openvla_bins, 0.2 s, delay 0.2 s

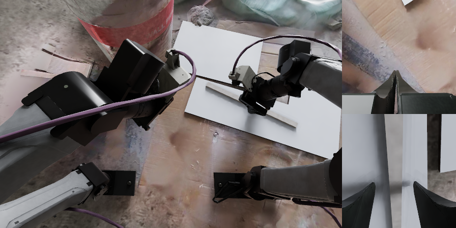R 293 -35 595, -22 15 96, 48 -84 24, 57. L -45 -3 452, 39 -5 92, 65 72 -24, 0. Camera 591, -2 -30 -95

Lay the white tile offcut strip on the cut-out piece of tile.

128 129 129 127 127 127 47 128 128 128 128 128 128 0
